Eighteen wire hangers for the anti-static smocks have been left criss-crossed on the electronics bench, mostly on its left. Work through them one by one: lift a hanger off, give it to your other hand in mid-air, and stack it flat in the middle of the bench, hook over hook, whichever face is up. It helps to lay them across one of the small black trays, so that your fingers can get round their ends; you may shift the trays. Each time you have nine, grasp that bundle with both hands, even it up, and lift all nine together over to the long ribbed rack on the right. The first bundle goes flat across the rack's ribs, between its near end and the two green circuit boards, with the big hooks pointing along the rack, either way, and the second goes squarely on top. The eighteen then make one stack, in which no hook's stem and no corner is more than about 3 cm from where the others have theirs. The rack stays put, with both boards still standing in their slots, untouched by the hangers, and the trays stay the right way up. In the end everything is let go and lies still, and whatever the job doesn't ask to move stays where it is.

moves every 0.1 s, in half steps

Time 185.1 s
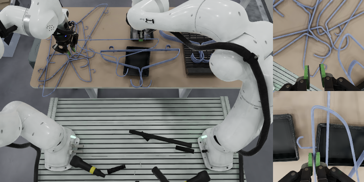C564 R510714428501600500501500400004e582616336 L418706401500600500574500567021e388604291

R549502485 L472518465500538500500
R551502485 L472522467500538500500
R549502485 L472520469502540498500
R549506485 L470520467502538498500
R549506485 L472520467500538500500
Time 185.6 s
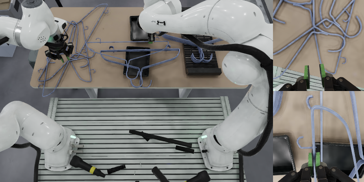C564 R523715424501600500501500400004e589611330 L411711393500600500593500537021e381607283

R549508485502500500496 L472522467500540500500
R549510485 L472520469500540498500
R547516486 L470520467500538498500
R548516490 L472520467500536500500
R528510495 L483512481500522500500
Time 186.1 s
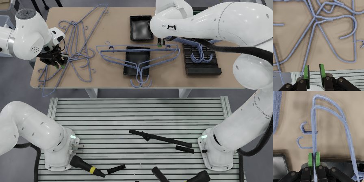C564 R536718421501600501501501400004e594608325 L404716386500600500600500505021e376610276

R508502498 L485512481502520500500
R496498500 L483512481502526500500
L481516477500524498500
L483510483500520498500
L487508487500516500500
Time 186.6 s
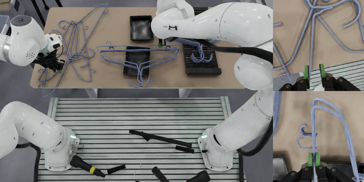C564 R536718421500600501502501400004e594607325 L400719382500600500599500485021e373613271

L493506486500512500500
L491506486500510500500
L489506489500512500500
L491508488500512500500
L494506490500508498500
